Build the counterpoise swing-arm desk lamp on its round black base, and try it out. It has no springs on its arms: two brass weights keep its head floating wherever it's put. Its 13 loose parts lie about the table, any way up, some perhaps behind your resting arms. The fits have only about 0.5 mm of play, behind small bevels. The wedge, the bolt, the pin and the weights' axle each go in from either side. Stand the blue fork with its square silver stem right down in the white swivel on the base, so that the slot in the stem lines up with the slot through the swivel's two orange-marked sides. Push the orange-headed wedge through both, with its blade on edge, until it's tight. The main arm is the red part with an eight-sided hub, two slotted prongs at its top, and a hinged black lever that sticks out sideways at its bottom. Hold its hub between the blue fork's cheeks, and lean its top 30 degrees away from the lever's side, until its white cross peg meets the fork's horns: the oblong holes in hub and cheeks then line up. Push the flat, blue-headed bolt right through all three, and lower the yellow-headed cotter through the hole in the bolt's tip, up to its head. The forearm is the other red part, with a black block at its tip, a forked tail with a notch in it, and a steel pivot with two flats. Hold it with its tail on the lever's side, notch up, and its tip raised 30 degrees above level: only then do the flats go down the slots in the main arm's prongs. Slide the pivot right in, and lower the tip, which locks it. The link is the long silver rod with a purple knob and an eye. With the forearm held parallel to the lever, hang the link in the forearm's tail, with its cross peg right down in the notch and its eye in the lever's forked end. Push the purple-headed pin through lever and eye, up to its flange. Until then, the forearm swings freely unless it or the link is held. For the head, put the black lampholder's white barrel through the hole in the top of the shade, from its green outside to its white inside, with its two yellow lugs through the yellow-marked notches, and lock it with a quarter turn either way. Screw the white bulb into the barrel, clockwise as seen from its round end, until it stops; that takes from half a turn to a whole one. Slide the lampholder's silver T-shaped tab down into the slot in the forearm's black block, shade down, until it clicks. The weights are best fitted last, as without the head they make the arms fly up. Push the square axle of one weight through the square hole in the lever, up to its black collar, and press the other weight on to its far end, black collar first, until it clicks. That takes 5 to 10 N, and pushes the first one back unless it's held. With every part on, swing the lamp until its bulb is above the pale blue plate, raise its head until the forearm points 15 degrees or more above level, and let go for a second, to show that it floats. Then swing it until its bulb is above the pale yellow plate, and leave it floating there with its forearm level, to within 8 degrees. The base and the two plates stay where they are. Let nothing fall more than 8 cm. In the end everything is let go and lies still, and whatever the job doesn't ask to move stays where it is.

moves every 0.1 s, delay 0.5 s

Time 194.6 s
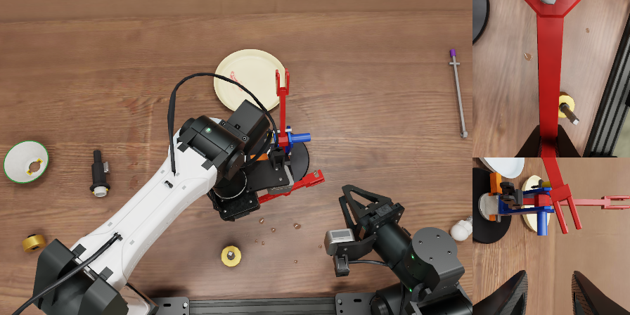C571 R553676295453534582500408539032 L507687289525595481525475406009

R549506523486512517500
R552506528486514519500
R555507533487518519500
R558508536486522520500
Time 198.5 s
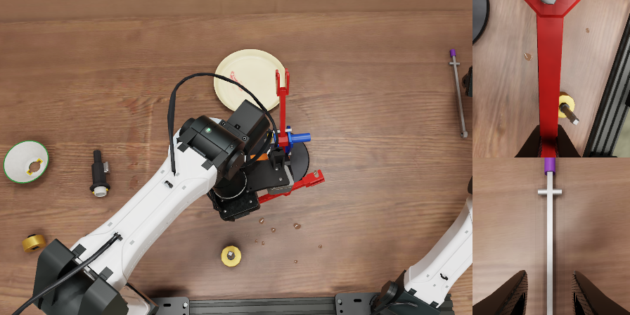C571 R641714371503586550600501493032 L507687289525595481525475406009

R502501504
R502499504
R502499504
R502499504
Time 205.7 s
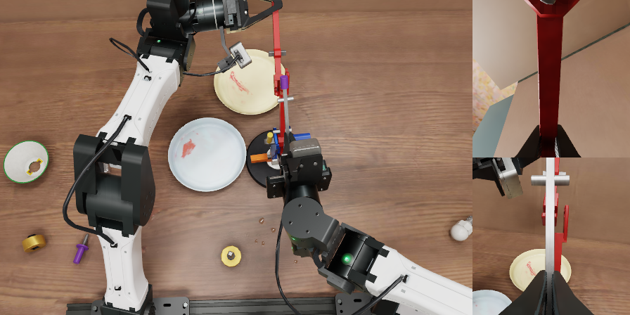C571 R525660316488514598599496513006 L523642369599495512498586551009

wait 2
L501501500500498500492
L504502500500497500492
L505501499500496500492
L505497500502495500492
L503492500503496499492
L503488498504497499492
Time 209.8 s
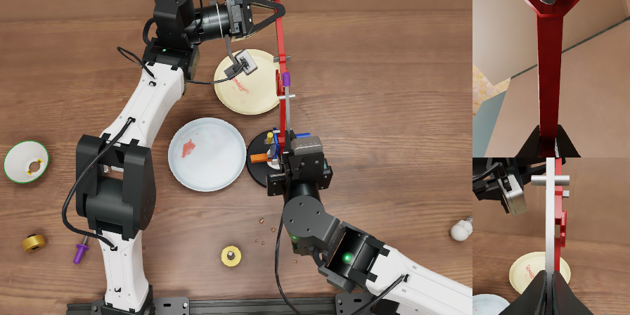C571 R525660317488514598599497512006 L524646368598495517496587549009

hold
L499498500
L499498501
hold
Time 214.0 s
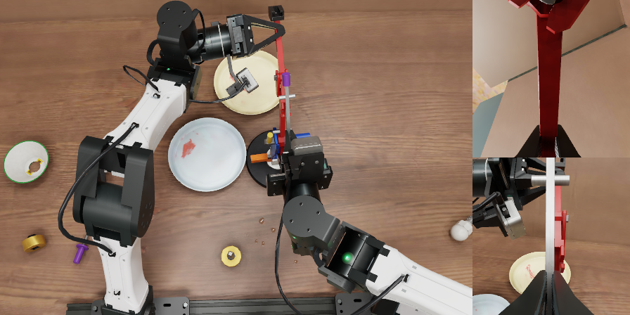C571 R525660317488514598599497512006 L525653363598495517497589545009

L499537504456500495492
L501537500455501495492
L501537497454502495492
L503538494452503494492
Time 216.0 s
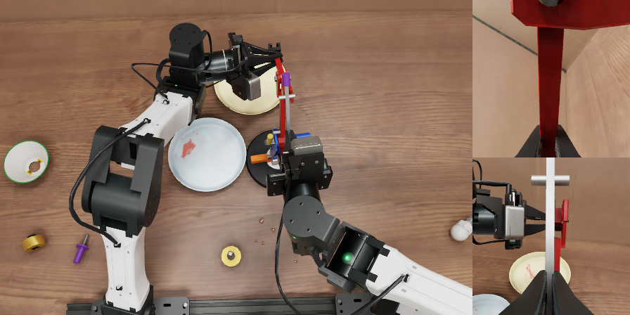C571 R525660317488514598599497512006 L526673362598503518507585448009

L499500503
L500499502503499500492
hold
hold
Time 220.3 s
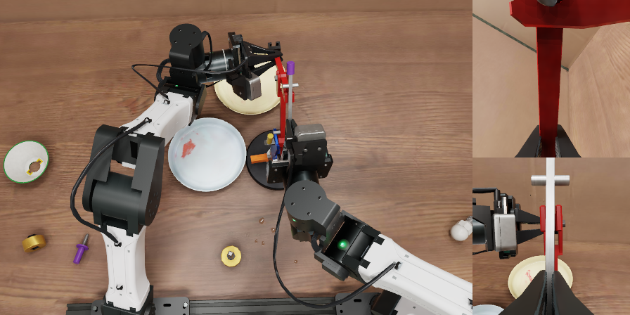C571 R526662322490514598599501510006 L526673363598502519508586450009

hold
R500501503
R499503505499500501496
R499503504
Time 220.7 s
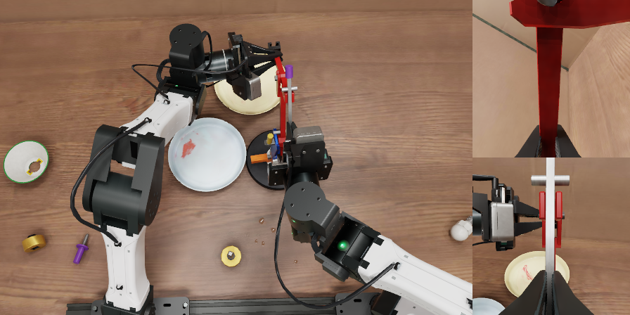C571 R527663322490515598599498511006 L526673363598502519508586450009

R499501503
R499498501
R499498501
R499498501
R499498501
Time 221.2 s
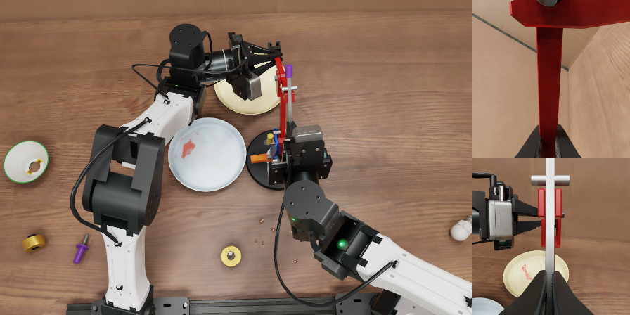C571 R527664323490516598599498511006 L526673363598502519508586450009

R499498501
R499498501
R499498501
R500497501
R500497500
R499496500
R499496500
R499497501
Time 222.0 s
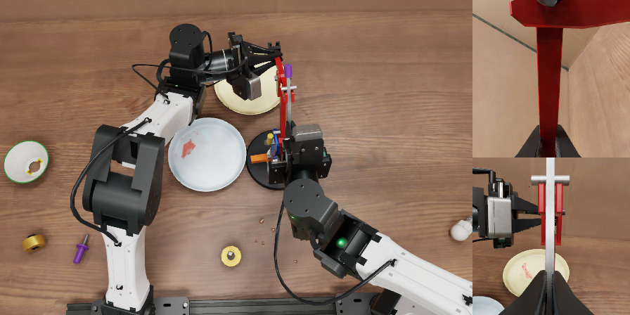C571 R527665323490516598599498511006 L526673363598502519508586450009

R499497503
R499500500
R498503498
R499505496
R500509494
R502513492
R503517490
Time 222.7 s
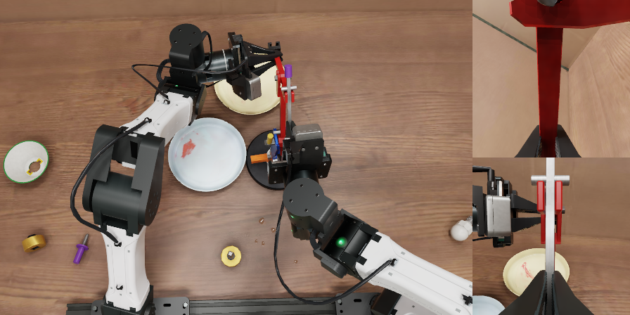C571 R527665323490517598599498511006 L526673363598502519508586450009

R503516491
R503512493
R502510495
R502509495
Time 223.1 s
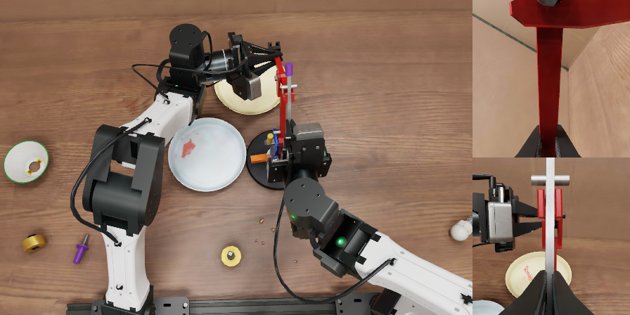C571 R526664323489515598599501511006 L526673363598502519508586450009

R502510495
R502510495
R502509495
R502506497
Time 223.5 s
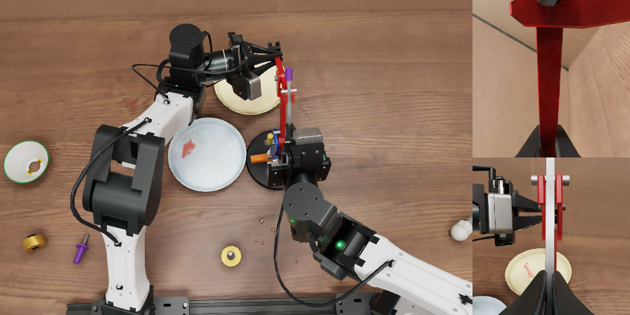C571 R526666322489515598599500511006 L526673363598502519508586450009

R502502499
hold
hold
hold
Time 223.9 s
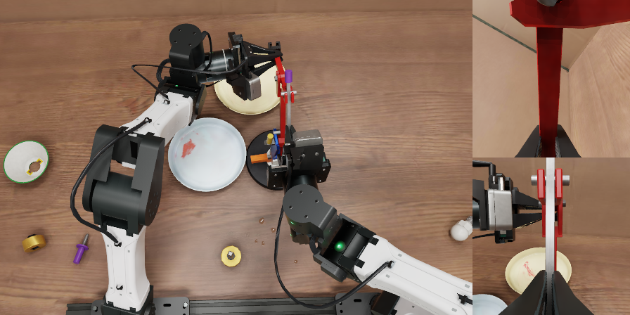C571 R527668321490516598599499511006 L526673363598502519508587451009

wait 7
L500500500500500500524
L500500500500500500524
L499500500500500500517
R498495501
R498495501
R498495501
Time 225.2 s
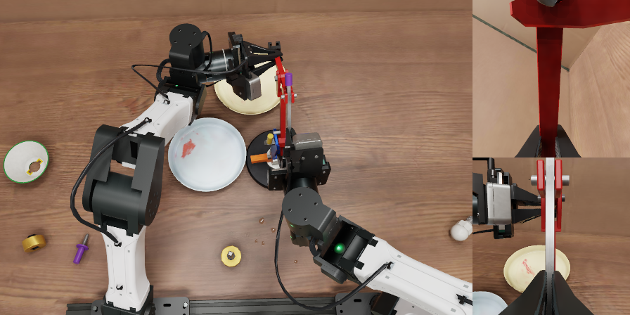C571 R527668321490516598599499510006 L526673363598502519508587451014

R498495501
R498495501
R498495501 L491500499
R498495501 L482499498
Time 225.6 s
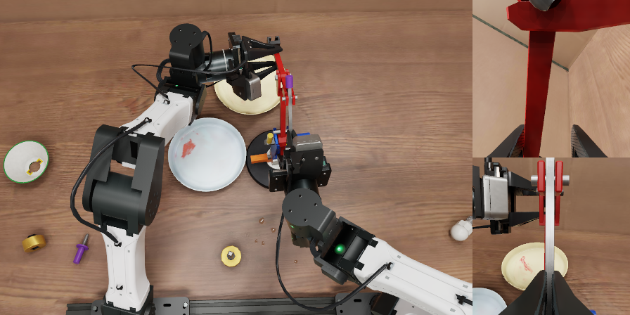C571 R527670321490517598599498510006 L526673363598502519508587451031

R498495501 L474500496
R499496501 L468498496
L467494495
L469490494
L479484494504499500500
L490479494505500500500
L496477495506501500500
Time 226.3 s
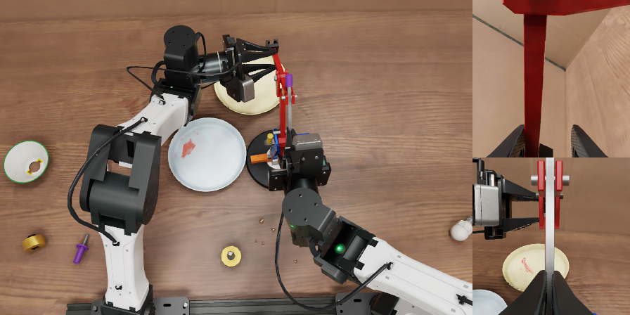C571 R527669321490516598599499510006 L522675362598503518507586449031

L497479496505500500500
L497480496505500499500
L497480497505499499500
L497483498504499499500
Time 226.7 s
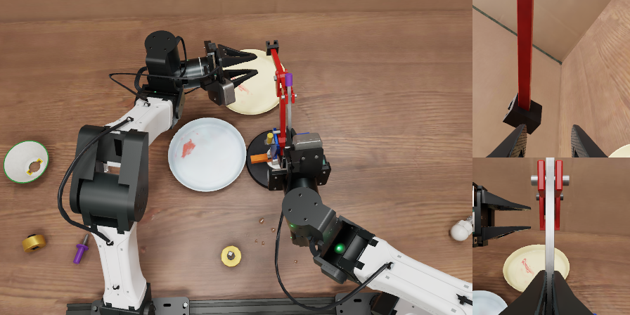C571 R527668321490516598599499510006 L513678362598504519507584447031

L498491499
L498498500
L499502500
hold
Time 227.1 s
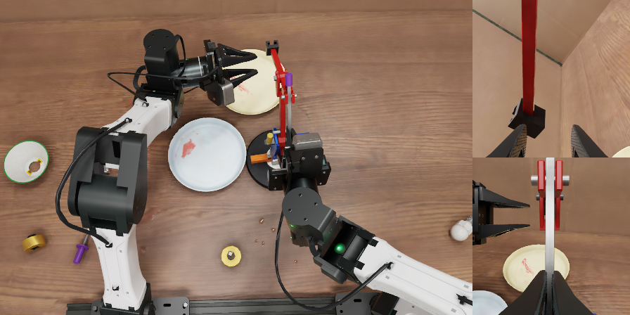C571 R527668321490516598599499510006 L513676361598503518507586449031

hold
hold
R500505499501499500496 L490501501499499501500
R500509498 L480501502499498501500
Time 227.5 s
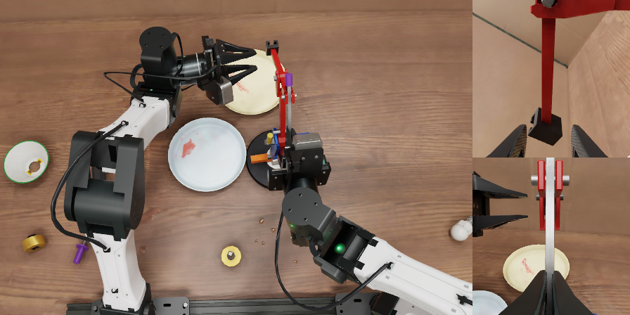C571 R527668321490516598599499510006 L513673361598502519507587451031

R500516496 L461503507497492501500
R501524495498499497496 L449503511497487502500
R500525495498499497496 L437506512495483503500
R499526494498499497496 L431507513495480504500
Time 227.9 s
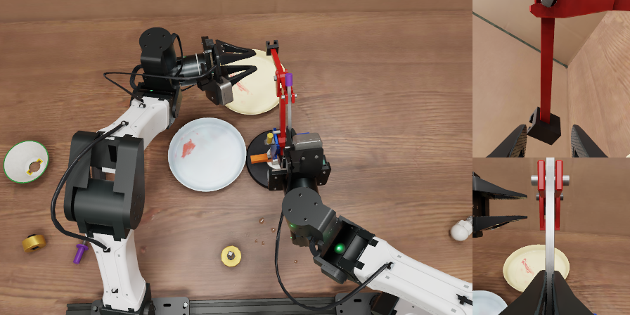C571 R527667321490515598599500510006 L512673361598502519508586450031

R499522495498499496496 L427509510495478505500
R499518496498499496496 L426511507495477505500
R500514497498500496496 L426512501495478505507
R500514497498500496496 L427514497493478506507
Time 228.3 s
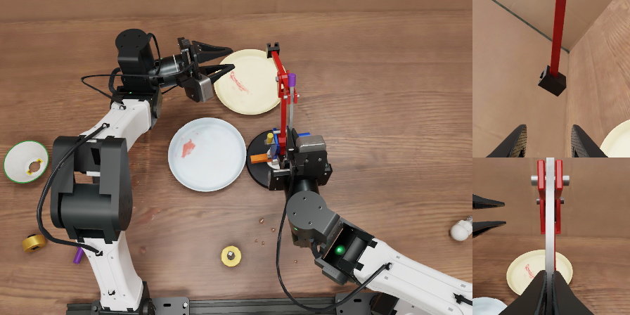C571 R527668321489512599599503510006 L499675363596505529512583445031

R500514497498500496496 L427515490493478506500
R499514497498499496496 L428514486494478506500
R500511497498499497496 L430515479493479506500
R500506498 L432518475491479505500
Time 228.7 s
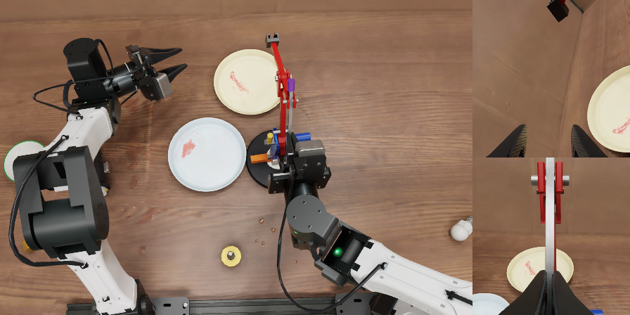C571 R527671320489512599599503511006 L473678366586512550524577441033

R499502499 L435518468490479505500
L437519464490480505500
L441519458490480505500
L444520454489481505500
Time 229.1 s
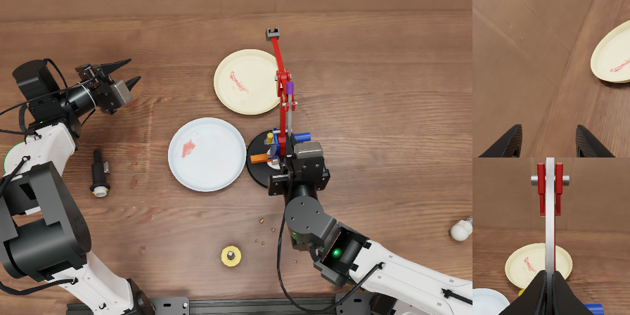C571 R527673320489513599599501511006 L447683361569522569538570439037

L450521448488481503500
L454521445488481503500
L461521440487482502500
L467522437486482500500
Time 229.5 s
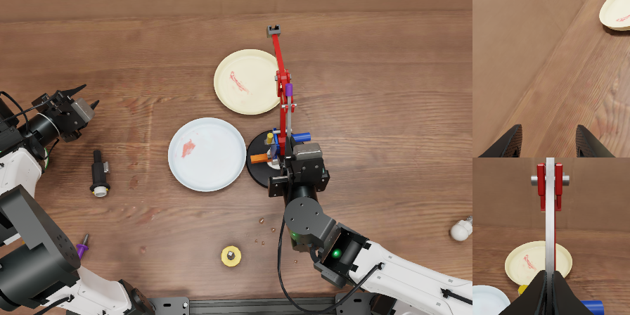C571 R527674319489514598599501511006 L422689348547535581555560442037

L475522433486483499500
L481522431486483498500
L491521429486483496500
L498520429486484495500
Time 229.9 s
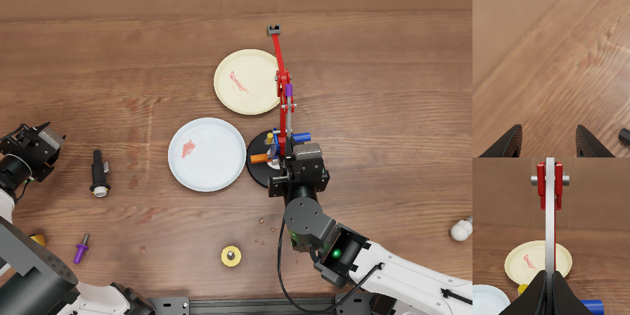C571 R527674319489514598599500511006 L405696328528548583571548448037

L508519432487485493500
L514518436487486493500
L521516443489488492500
L525513449490489491500
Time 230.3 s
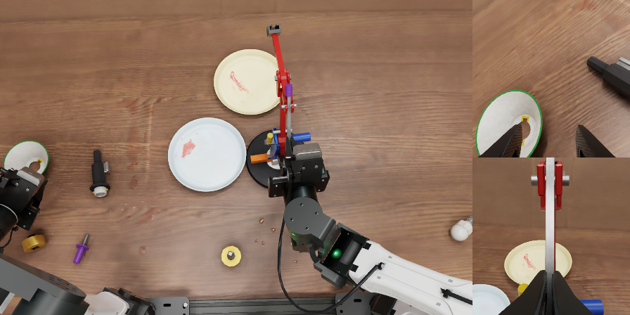C571 R527674319489514598599500511006 L399701306514559580584535459037

L530511455492490490500
L534510459493491489500
L527515476495495493500
L518519491497500497500
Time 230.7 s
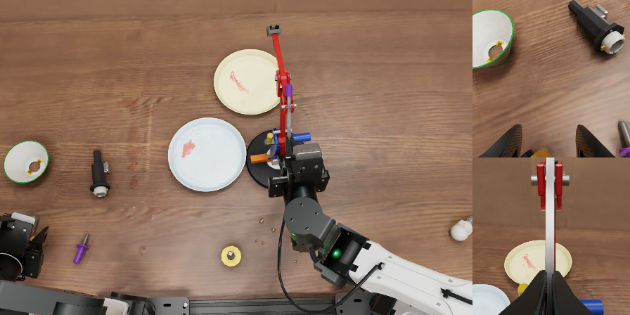C571 R527674319489514598599500511006 L402707280504570571596517478037

L510515500499502498500
L505507501
L503503501
L503502501
